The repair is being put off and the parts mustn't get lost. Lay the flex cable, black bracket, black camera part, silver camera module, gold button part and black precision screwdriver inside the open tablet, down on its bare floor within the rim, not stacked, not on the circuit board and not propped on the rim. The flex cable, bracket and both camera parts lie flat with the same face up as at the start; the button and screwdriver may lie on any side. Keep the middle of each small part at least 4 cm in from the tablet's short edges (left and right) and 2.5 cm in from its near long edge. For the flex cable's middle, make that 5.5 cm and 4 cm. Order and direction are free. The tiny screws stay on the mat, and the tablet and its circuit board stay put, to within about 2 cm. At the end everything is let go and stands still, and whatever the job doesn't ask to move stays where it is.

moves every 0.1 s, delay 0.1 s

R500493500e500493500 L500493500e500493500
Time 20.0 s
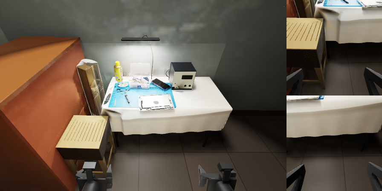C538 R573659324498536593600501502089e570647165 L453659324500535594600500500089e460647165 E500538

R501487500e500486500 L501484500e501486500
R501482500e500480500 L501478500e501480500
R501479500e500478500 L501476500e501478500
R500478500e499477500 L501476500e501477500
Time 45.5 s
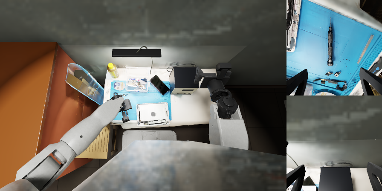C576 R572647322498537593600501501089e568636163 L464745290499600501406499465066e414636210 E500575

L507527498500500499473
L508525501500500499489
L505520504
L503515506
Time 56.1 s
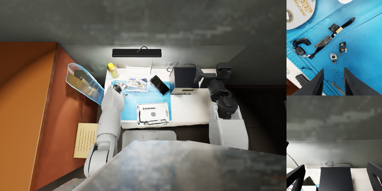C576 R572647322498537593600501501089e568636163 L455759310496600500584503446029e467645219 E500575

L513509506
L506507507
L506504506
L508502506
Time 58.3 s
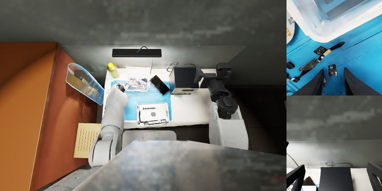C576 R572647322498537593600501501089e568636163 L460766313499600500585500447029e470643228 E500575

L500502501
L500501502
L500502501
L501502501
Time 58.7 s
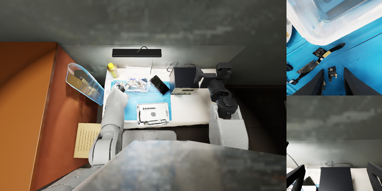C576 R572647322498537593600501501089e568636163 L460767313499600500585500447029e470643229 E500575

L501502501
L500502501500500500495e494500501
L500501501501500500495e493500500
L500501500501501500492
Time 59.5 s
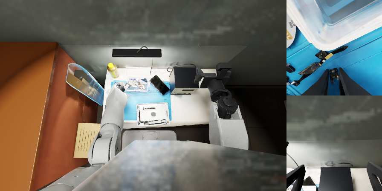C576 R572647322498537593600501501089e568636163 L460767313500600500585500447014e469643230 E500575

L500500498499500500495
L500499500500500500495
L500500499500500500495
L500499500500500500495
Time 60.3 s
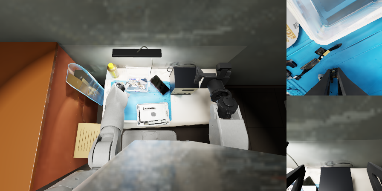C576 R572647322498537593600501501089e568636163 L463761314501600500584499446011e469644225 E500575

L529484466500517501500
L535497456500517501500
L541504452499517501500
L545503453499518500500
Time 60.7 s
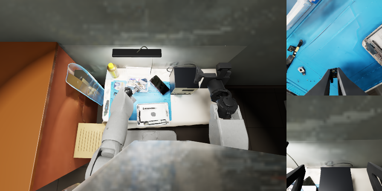C576 R572647322498537593600501501089e568636163 L476755303499600501570501428011e468645210 E500575

L544500457499518500500
Re500499500 L524499475500510500500e498498481
L522500476500510500500e499498483
Re500499500 L509499488501506501500e493499491
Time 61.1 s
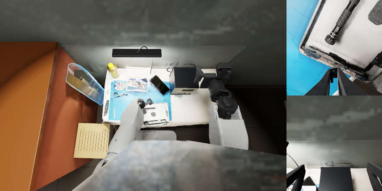C576 R572647322498537593600501501089e568636163 L492756287500600498554499416011e469645199 E500575

Re500499500 L506498494501504501500e488500497
Re500499499 L498501497e484501502
L506502489500507501500
Re500499500 L505501491501507501500e489500497
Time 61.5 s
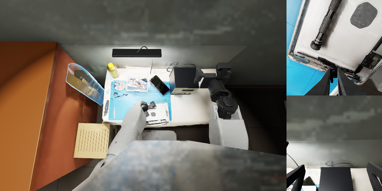C576 R572647322498537593600501501089e568636163 L496756284500600499548499412011e466645197 E500575

Re500499500 L503500495501504501500e489500500
Re500499500 L499498501e487500504
L509500490500507501500
Re500499500 L507500493501507501500e489500501
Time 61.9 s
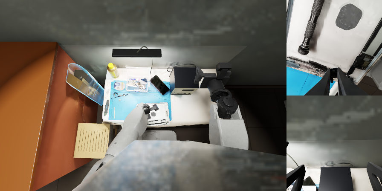C576 R572647322498537593600501501089e568636163 L500757280500600499543499410011e462645197 E500575

L508506493501508500500
Re500499499 L502506498500504500500e494500506
L499510500501507501500
L497512501501505501500
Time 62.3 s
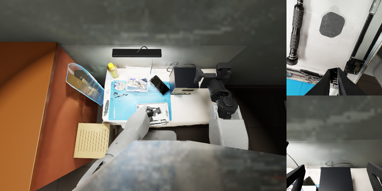C576 R572647322498537593600501501089e568636163 L504758277501600499534499406011e460645197 E500575

Re500499500 L497508501e498500507
L498508501
L499508502
Re500499500 L498505503e501500505
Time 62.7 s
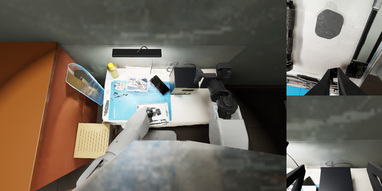C576 R572647322498537593600501501089e568636163 L504762277499600500531500405011e460645200 E500575

L499504502
L500503502
L500503502
L501502501500500500517
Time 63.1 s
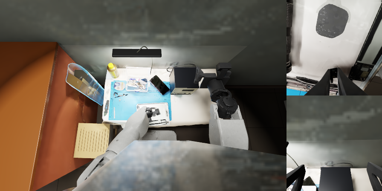C576 R572647322498537593600501501089e568636163 L503764277499600500531500405011e460645201 E500575

L501501502500500500517
L501500503500500500512
L500499503
L500499502
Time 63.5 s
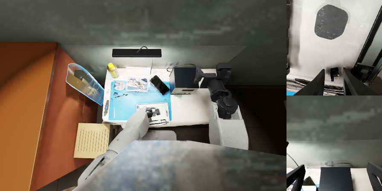C576 R572647322498537593600501501089e568636163 L503765277499600499531500405027e461645201 E500575

hold
hold
L500488501501498500500
L500476501500496500500
L488467509501489500500
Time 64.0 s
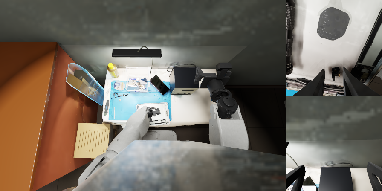C576 R572647322498537593600501501089e568636163 L504762278499600500533500405027e460645201 E500575

L471469514500482500500e500497480
L452483522500479501500e507498489
L448495526500480501500
L454501526499480499500
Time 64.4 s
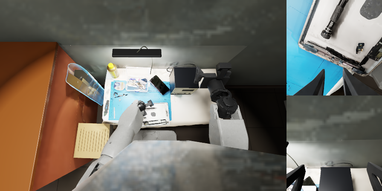C576 R572647322498537593600501501089e568636163 L490753286499600501554501416027e460645197 E500575

L453499532500480499500
L447498537501480501500e513501524
L447497538500480501500e515500528
L457500533500480500500
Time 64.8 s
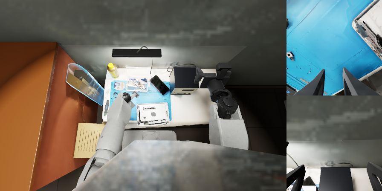C576 R572647322498537593600501501089e568636163 L468753298498600500576501435027e462645204 E500575

L466502531500480498500
L476510524500482499500
L486518516500484500500
L501518508500492500500
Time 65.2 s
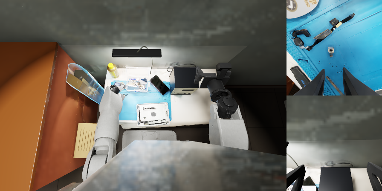C576 R572647322498537593600501501089e568636163 L453756309498600501590502457027e466645215 E500575

L511516504
L508512502
L501510501
L498506502
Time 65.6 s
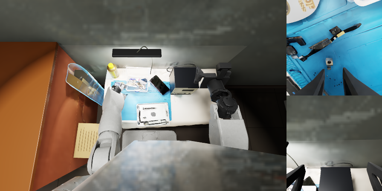C576 R572647322498537593600501501089e568636163 L455762309499600500592500461027e469644222 E500575

L498503504
L499501503
L499501501
hold
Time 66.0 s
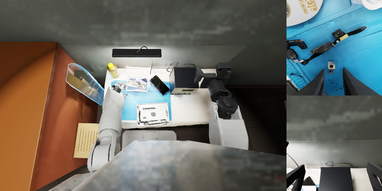C576 R572647322498537593600501501089e568636163 L455764310499600500592501461027e469644224 E500575

hold
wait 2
L499502502
L499505503
L499506503
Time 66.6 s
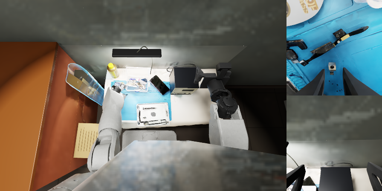C576 R572647322498537593600501501089e568636163 L454765310499600500592501461027e469644225 E500575

L500505503
L500504502
L500503500
L500502500
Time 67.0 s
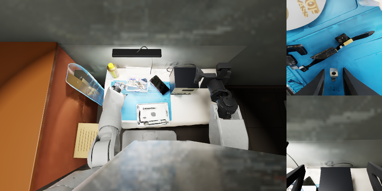C576 R572647322498537593600501501089e568636163 L454767311499600500592501461027e469644228 E500575

L500502500
L500500500500500500495
L500500500500500500495
L500500500500500500492
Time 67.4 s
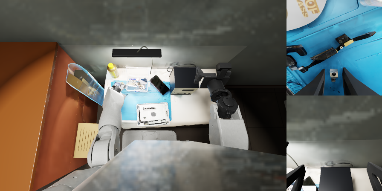C576 R572647322498537593600501501089e568636163 L454767311499600500592500461024e469643229 E500575

L500500499500500500492
L501500499500500500492
L501500498499500500493
L501499499499500499495
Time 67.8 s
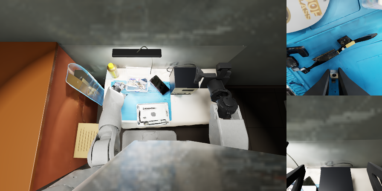C576 R572647322498537593600501501089e568636163 L454767312499600500592501461012e469643229 E500575

L501500498499500499495
L501500498500500500495
L500500499500500500495
L500499500500500500506
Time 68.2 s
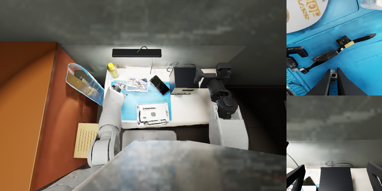C576 R572647322498537593600501501089e568636163 L454767312499600500592501461010e469643229 E500575

hold
hold
L500489500
L500478500
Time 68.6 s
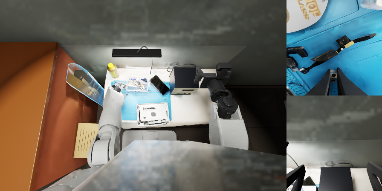C576 R572647322498537593600501501089e568636163 L454767312500600500592500461010e469643228 E500575

L510471493500509501500
L520471485500518501500
L534483474500522501500
L538496466500521502500
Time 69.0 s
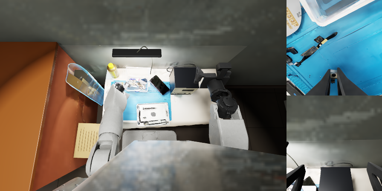C576 R572647322498537593600501501089e568636163 L464756310501600500585499447010e468645218 E500575

L544502464500522502500
L549501465500523500500
L548499469500523500500
L544498472501522501500e506498479
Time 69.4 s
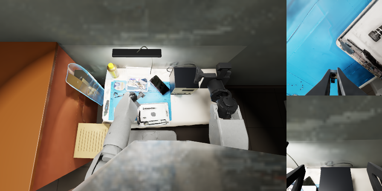C576 R572647322498537593600501501089e568636163 L483757296500600499565499424010e468645206 E500575

Re500499500 L523498484501513501500e501499488
L528498484501513500500
Re500499500 L520498489500509500500e493500496
Re500499500 L507498496501505501500e488500500
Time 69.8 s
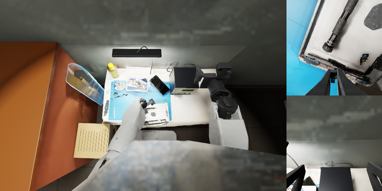C576 R572647322498537593600501501089e568636163 L497757288500600499547499412010e468645201 E500575

Re500499500 L495498503e485501504
L508499493501509502500
Re500499500 L512498495501509501500e491500501
Re500499499 L510497497501504500500e491500503
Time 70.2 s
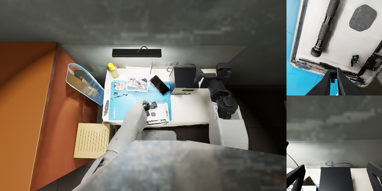C576 R572647322498537593600501501089e568636163 L500757285499600499540500408010e463645201 E500575

Re500499500 L501497503e488500505
L508499498502509502500
Re500499500 L507499499502510502500e491500505
Re500499499 L505498500501505501500e491500506
